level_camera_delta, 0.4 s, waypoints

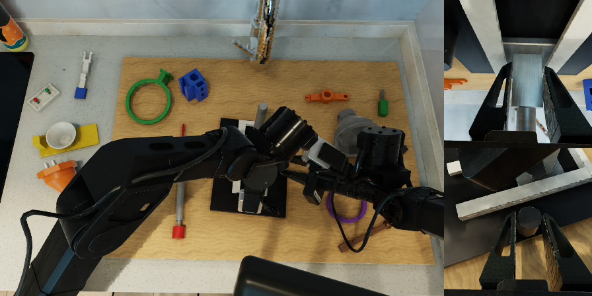R 130 659 212, -77 51 38, 44 -1 90, 22. L 64 653 253, 5 85 52, -99 0 11, 24. Camera 706, 0 93 36, 100 0 0

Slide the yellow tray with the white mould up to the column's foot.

R499500499499498502486 L501501516501499500485
